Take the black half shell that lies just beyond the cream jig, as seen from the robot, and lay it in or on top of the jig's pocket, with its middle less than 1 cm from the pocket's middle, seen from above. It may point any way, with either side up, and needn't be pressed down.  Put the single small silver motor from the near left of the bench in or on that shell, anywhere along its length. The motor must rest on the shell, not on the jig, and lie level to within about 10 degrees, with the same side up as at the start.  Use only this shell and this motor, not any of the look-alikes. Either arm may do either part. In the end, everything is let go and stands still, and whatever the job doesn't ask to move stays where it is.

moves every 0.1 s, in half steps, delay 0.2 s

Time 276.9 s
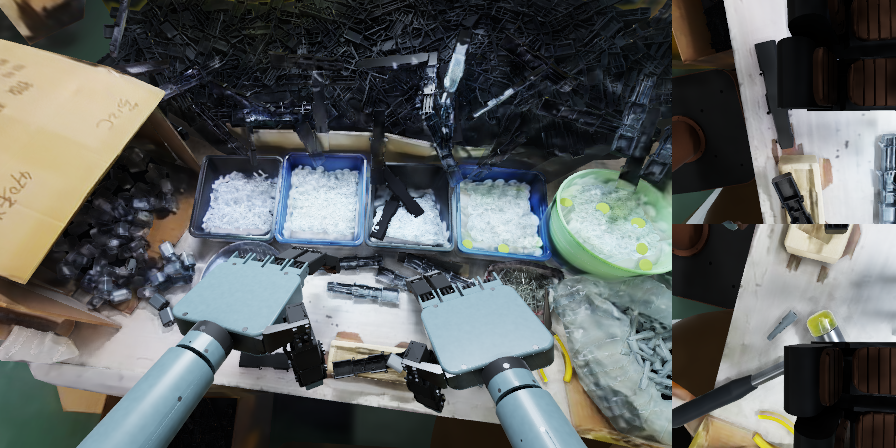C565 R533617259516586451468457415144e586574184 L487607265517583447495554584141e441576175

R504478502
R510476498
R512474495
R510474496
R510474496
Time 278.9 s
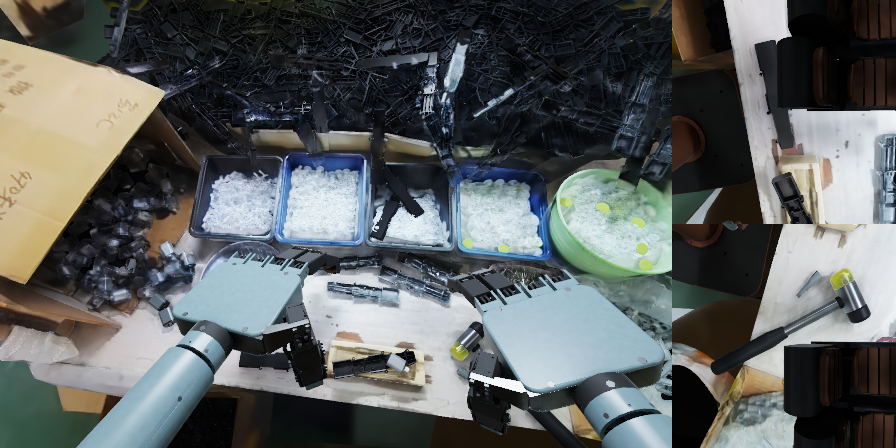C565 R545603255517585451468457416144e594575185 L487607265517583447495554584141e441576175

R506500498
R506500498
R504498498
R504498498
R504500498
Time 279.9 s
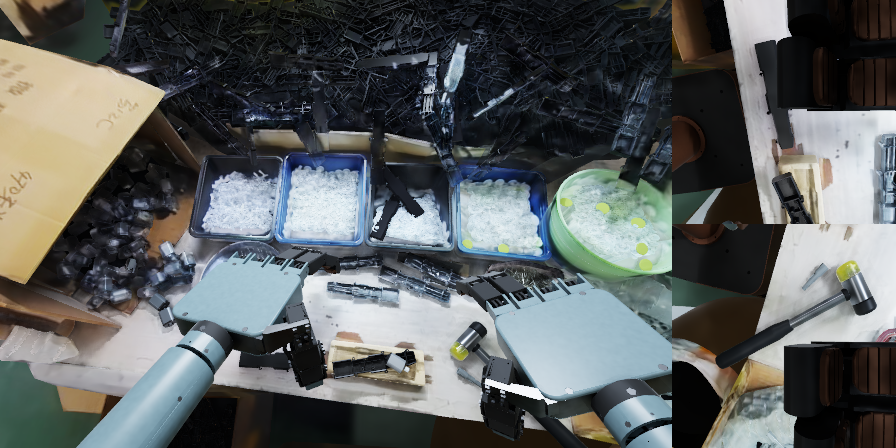C565 R548603254517585451468457416144e596576184 L487607265517583447495554584141e441576175

R504498498
R504498498
hold
hold
hold
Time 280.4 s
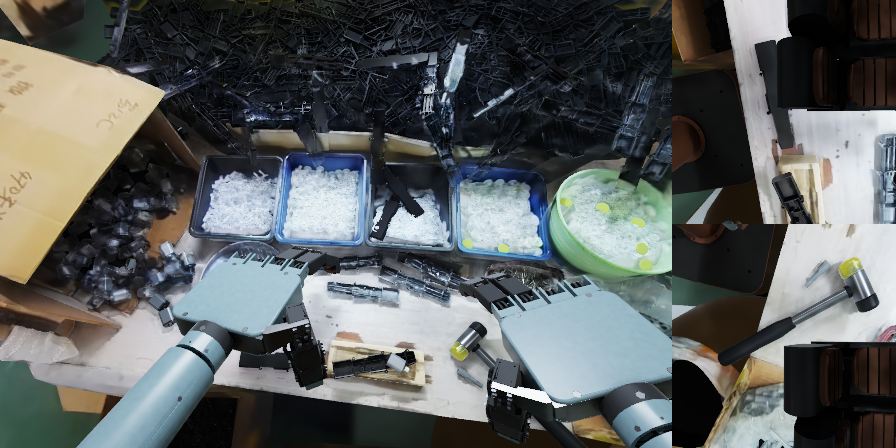C565 R548602253517585451468457416144e596576184 L487607265517583447495554584141e441576175

hold
hold
hold
hold
hold
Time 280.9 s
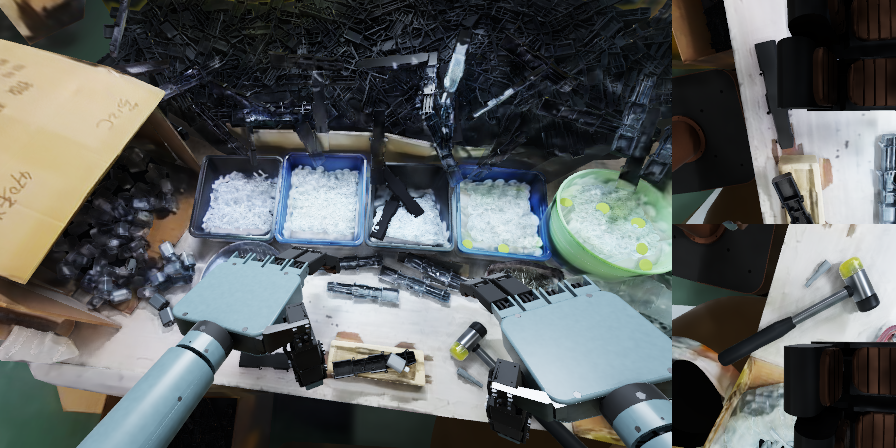C565 R548602253517585450468457416144e596576184 L487607265517583447495554584141e441576175

hold
hold
hold
hold
hold
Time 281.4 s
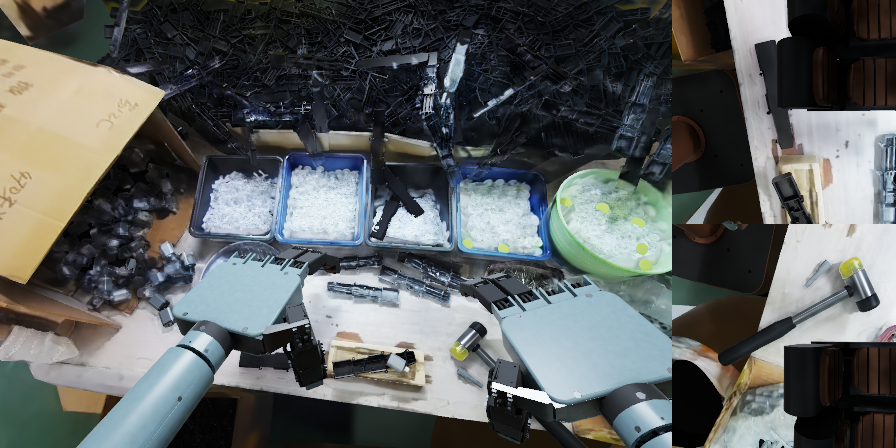C565 R548602253517585450468457416144e596576184 L487607265517583447495554584141e441576175

hold
hold
hold
hold
hold
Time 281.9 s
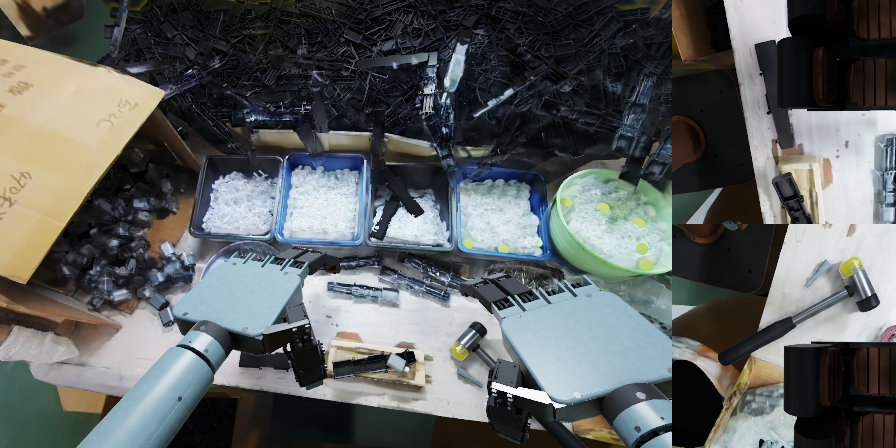C565 R548602253517585450468457416144e596576184 L487607265517583447495554584141e441576175

done
